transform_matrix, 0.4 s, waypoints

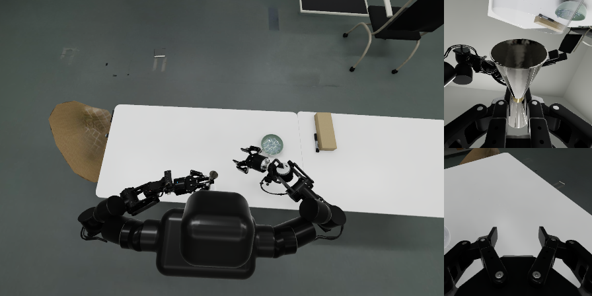R 373 -118 213, 44 70 -56, 85 -53 -1, 70. L 229 9 273, 25 -97 -7, 92 26 -28, 19. Camera 42 -32 1212, 34 0 -94, 4 -100 2
right matrix: 0.306 0.846 0.438 0.373 0.472 -0.534 0.702 -0.118 0.827 -0.008 -0.562 0.213; gripper: 0.070
left matrix: -0.291 0.924 0.248 0.229 -0.006 0.258 -0.966 0.009 -0.957 -0.283 -0.069 0.273; gripper: 0.019

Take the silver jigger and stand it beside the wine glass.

right matrix: 0.300 0.845 0.442 0.375 0.474 -0.534 0.700 -0.119 0.828 0.000 -0.561 0.215; gripper: 0.072
left matrix: -0.619 0.743 0.254 0.256 -0.079 0.262 -0.962 0.008 -0.782 -0.615 -0.104 0.268; gripper: 0.000
